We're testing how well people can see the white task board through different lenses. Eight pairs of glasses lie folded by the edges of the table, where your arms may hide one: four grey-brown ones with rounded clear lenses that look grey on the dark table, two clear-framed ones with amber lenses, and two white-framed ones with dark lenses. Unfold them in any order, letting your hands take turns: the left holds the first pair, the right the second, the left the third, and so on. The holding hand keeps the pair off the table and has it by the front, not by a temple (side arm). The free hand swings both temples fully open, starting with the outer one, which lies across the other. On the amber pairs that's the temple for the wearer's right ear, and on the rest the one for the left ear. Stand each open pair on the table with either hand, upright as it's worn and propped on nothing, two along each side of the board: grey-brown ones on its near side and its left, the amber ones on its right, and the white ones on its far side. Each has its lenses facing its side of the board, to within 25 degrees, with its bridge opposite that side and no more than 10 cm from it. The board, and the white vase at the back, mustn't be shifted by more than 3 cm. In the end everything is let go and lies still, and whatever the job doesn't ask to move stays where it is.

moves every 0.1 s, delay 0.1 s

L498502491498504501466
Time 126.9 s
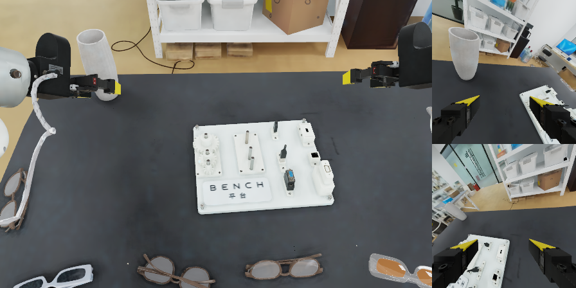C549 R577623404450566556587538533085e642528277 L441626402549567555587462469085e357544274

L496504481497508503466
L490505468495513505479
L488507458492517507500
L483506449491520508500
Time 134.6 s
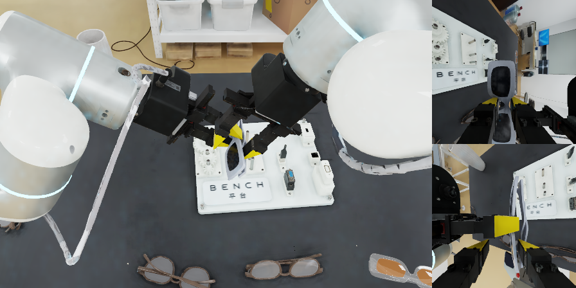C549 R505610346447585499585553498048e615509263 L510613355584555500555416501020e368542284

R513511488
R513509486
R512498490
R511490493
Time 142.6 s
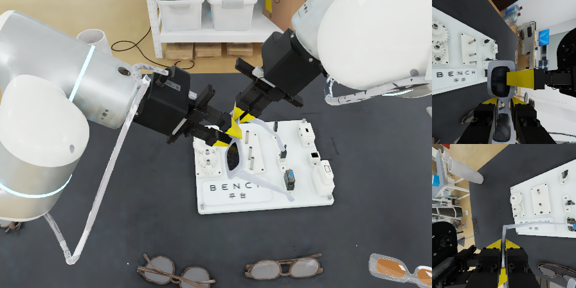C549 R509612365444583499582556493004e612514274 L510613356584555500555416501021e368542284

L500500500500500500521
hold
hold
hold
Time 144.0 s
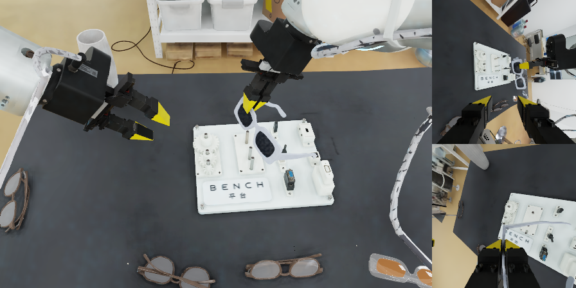C549 R517619380459590489582542540004e607522287 L474606355573567513568427498044e359530252

R515517554511470491497 L429498501506491511500
R515517553511470491497 L447498501504494508500
R514518552511470491497 L461499502503495505500
R514518552511470491497 L480499502501497502500
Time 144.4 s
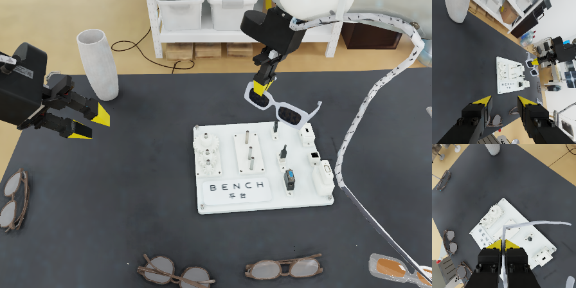C549 R525625400477597489557522579004e598533299 L452605355562575524577437499044e357526235

R514519551510470491497 L491501501
R514523548510471491497 L498501500
R514528547510472491497 L498501500
R511539534507480493497
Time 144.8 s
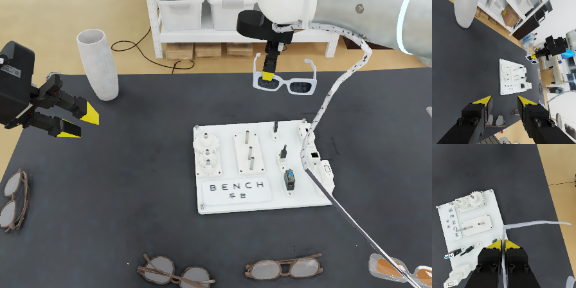C549 R532632419494600498516503599004e589544308 L448605356560575526578437500044e357526232

R508548523505488495497
R507553510502493497497
R505555502499497498497
R503543499
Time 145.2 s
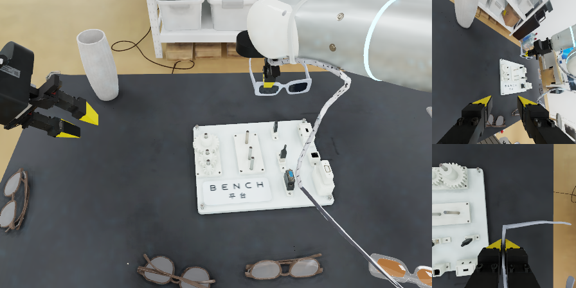C549 R534648428499600505499495600004e586553314 L448605356560576526578437501044e357526232

R502531499
R500518500
R500513500
R500508499
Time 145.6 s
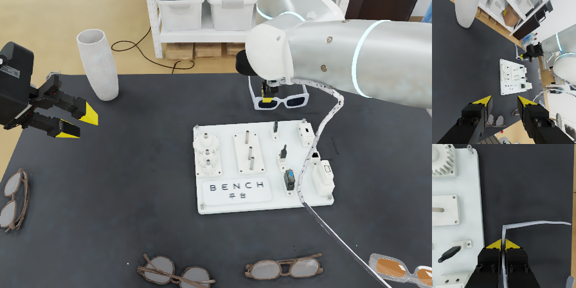C549 R535659428499600504498496600004e585558316 L448605356560576526578437501044e357526232

R501504499
hold
hold
hold
R500500500500500500517
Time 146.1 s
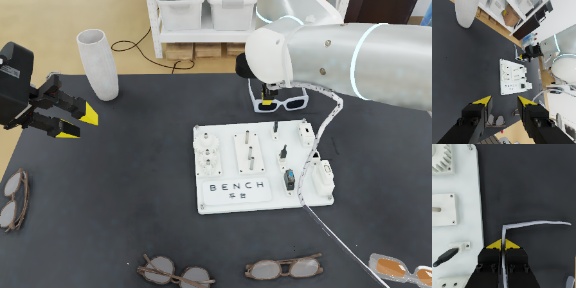C549 R535660428500600504498496600004e585559316 L448605356560576526578437501044e357526232

R500501500500500500517
R500500500500500500513
hold
hold
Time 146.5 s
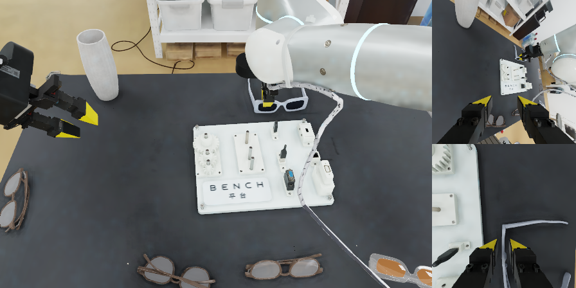C549 R535660428500600504498496600020e585559316 L448605356560576526578437501044e357526232

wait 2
R500487499
R500474499
R511465499501505501533
R522464498502510502533
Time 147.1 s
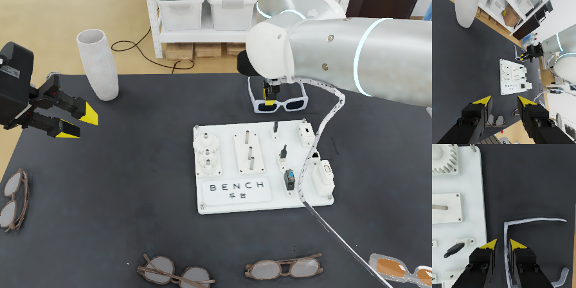C549 R536656427501600503500497600026e587556315 L448605356560576526578437501044e357526232

R547477494501517501520
R565489491500523501500
R575495488499525501500
R577496488499525501500
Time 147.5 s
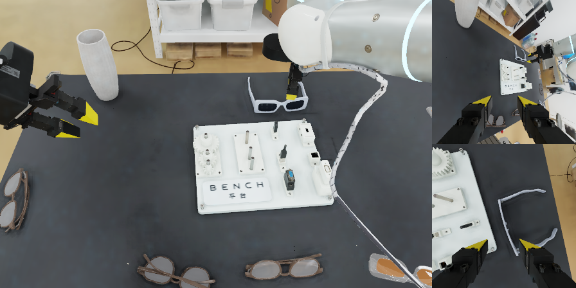C549 R553648425499600504526496596052e596546310 L448605356560576526578437501044e357526232

R576494488499525501500
R575494488499525501500
R575494488500525501500
R574494488500526501500
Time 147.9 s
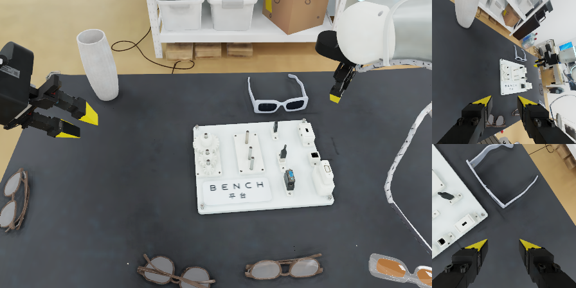C549 R584646420500600504562497578052e611538303 L448605356560576526578437501044e357526232

R574494488500526501500
R574494489500525501500
R574494488500525501500
R574494489500526501500
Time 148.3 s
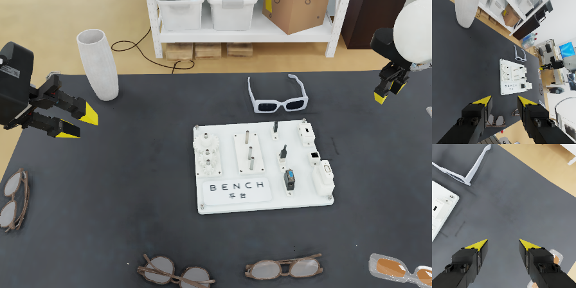C549 R608645416500600504584498554052e620534298 L448605356560576526578437501044e357526232

R574494489500526501500
R575494489500526501500
R566506490500523501500
R557517492500519501500
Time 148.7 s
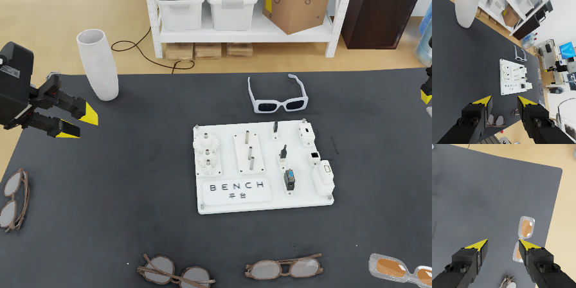C549 R635643412500600504598499521052e628533293 L448605356560576526578437501044e357526232

R534525494499511501500
R517526497499505501500
R504516500
R499507500
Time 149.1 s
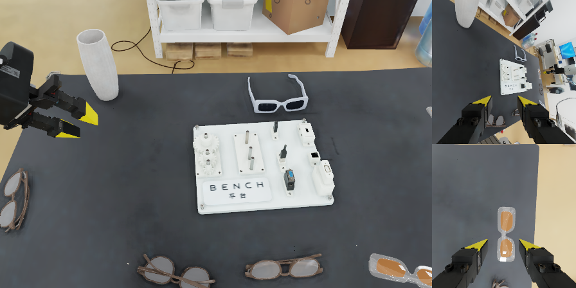C549 R648651410499600503600500507052e631536295 L448605356560576526578437501044e357526232

R498500501
R498499502
R499499501
R499499501
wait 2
R500511501
R501522502501501500500
R502529499
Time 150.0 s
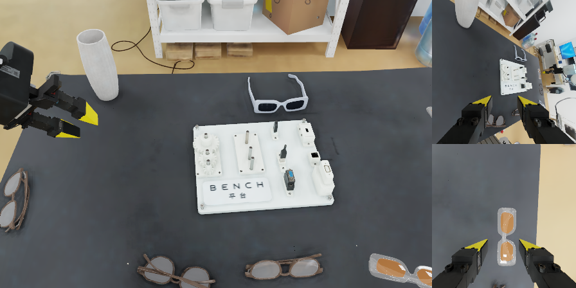C549 R647655412499600505600501507052e631538296 L448605356560576526578437501044e357526232

R502528497
R501522498
R500517499
R500513499
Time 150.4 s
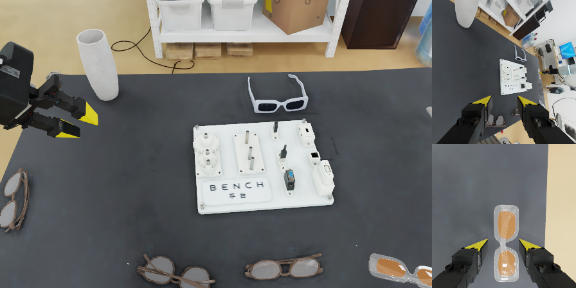C549 R648663411499600505600501506052e630541300 L448605356560576526578437501044e357526232

R500512499
R500508499500500500460
R500504499500500500460
R500501499500500500462
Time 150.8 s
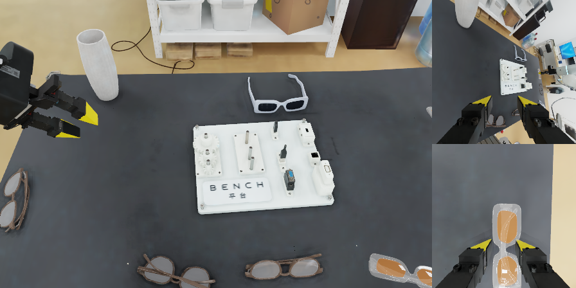C549 R648666411499600505600501506031e630542301 L448605356560576526578437501044e357526232

R501501499499500500478
R501501499499500500478
R500501499500500500478
hold
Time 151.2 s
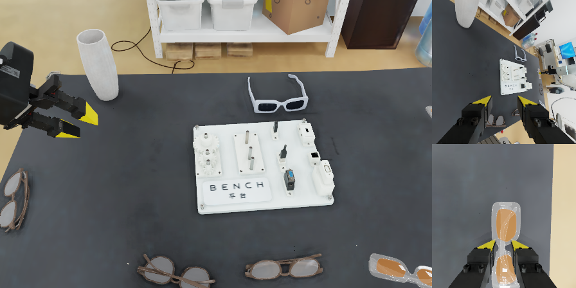C549 R648666411499600505600501506023e630543301 L448605356560576526578437501044e357526232

hold
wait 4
R501488499
R500475499
R493461501501501502490
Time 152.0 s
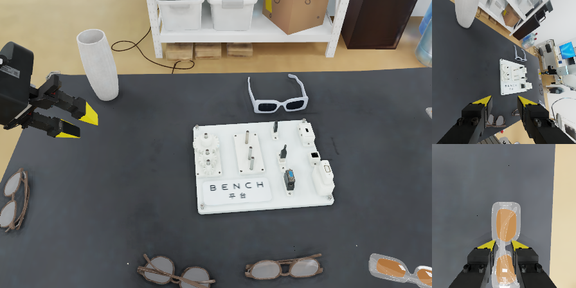C549 R648665410499600503600501506023e630541299 L448605356560576526578437501044e357526232

R485454501503501503490
R466458494503502507490
R451466485503502510490
R440473480503503512490 L505499500500501501500
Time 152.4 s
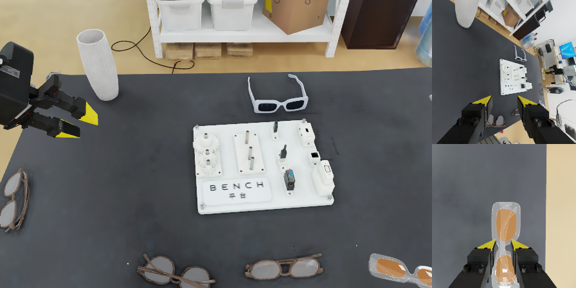C549 R640651407493600504600507503023e632534292 L448605356560576526578437501044e357526232

R434476477502503513490 L510497499499503501500
R432478475502502513490 L517495498499505501500
R433477476503502513490 L521493499499506502500
R433478475502503514490 L527491498498508502500
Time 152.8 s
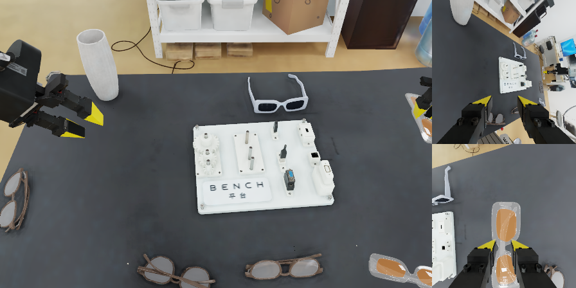C549 R616644398477597507597524497023e636527282 L451604355560577522579439499044e358526235

R434478474502503514490 L531488499498509502500
R434478475503503513490 L535487499498510503500
R433478474502502513490 L538486499498511503500
R433479472502502513490 L540485499498512503500
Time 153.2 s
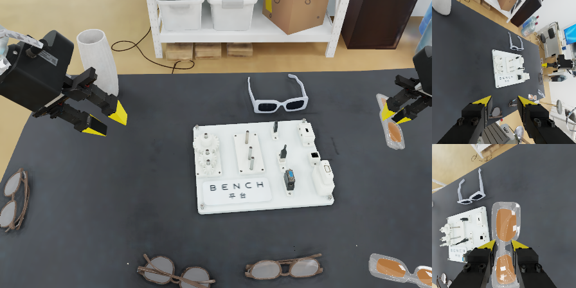C549 R591637388460591512591541491023e639523273 L462601353559580511581441493044e358527242

R434478474502503512490 L540485499497512503500
R433479472502502512490 L540485499497511503500
R433479473503502513490 L540485499498511503500
R433479472502502513490 L540487498498511503500
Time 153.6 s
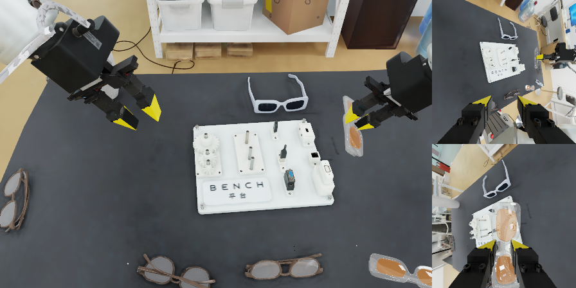C549 R567630379445582517581557487023e640521269 L476597351556583497582445484044e362528255

R434480472502502512490 L541487499498511503500
R433479473502502512490 L539493498498510502500
R432481471502502512490 L537498498498508501500
R432480471502502512490 L530508496498506501500
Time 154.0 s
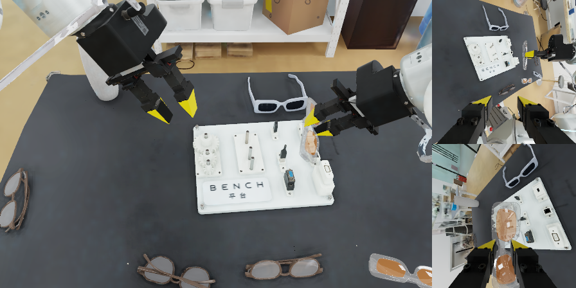C549 R543622370433570523568571483023e637520269 L489594350552585487581447475044e367529267

R431481470502502512490 L526513495499505501500
R435482472502501511490 L521515494500503501500
R439484473501500510490 L517515495
R454487481501500508490 L512513494
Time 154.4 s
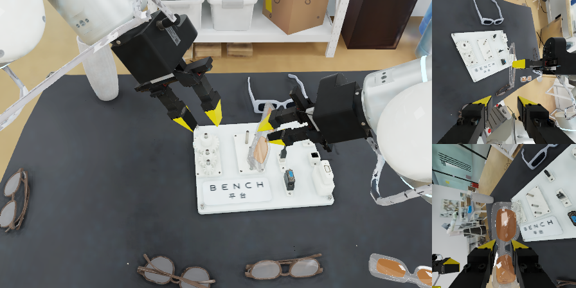C549 R519616360424558528555581482023e631519273 L498598349550585484580447472044e371531274

R466489487501500506490 L508511495
R482493494501501503490 L505506496
R492496498 L503503498
R497497501 L502502498
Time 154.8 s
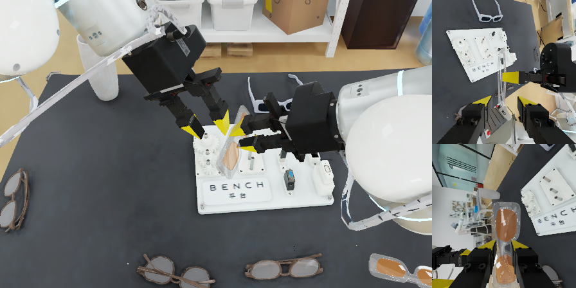C549 R508613355420553529550585482023e627520277 L500601348550585483580447472044e372532276

R498497501 L502501499
R498497501 L502501498
R498497501 L502501498
R499497501
R499498501
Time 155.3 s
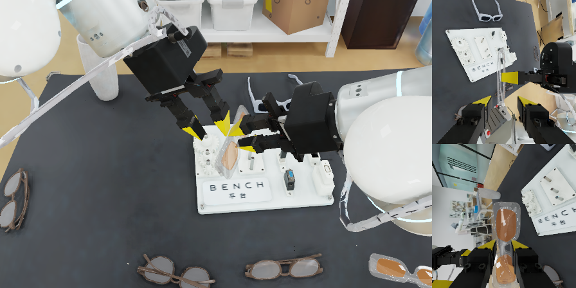C549 R508613355420553529550585482023e627520277 L501602348550585483580448471044e372532276

R500498501
hold
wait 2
L510507497499500501500
L521513494
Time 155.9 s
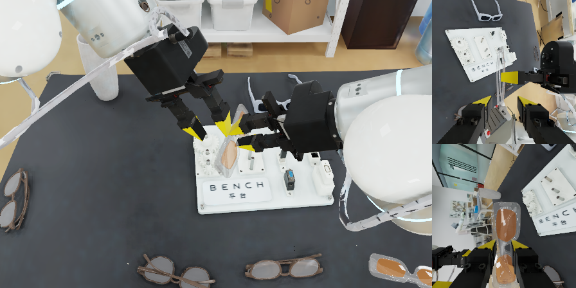C549 R508613355420553529550585482023e627520277 L501602348550585483580448472044e373532277

L522517493
L516517493
L510515495
L508513496
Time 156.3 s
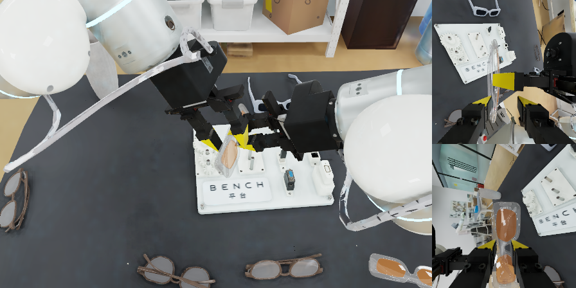C549 R508612355420553529550585482023e627520277 L508607346549585483581448472044e376533281

L498511496
L490512495
R499498500 L485511492
R499499500 L484508492
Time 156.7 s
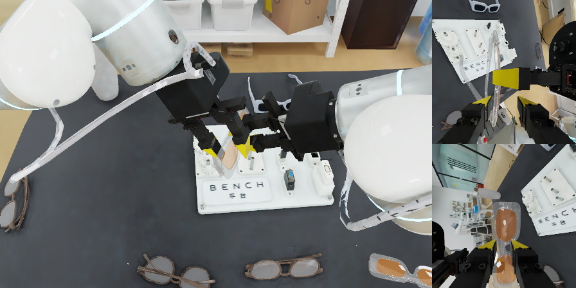C549 R508613355420553529550585482023e627520277 L508611344549585483580448471044e375534281

L485499495
L486492498
L500489512
L513490523
